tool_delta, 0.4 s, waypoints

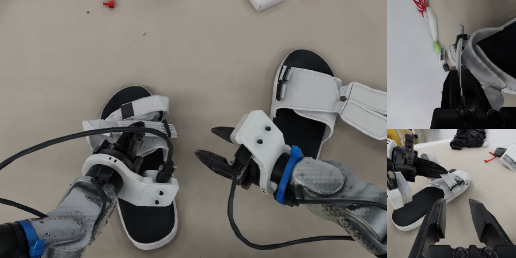R 24 559 255, -79 35 50, 54 1 84, 35. L -78 576 286, 29 42 86, -33 89 -32, 2. Camera 661, 0 89 45, 100 0 0

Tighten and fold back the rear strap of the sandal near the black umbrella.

R500500500500500500499 L498499501500499500498
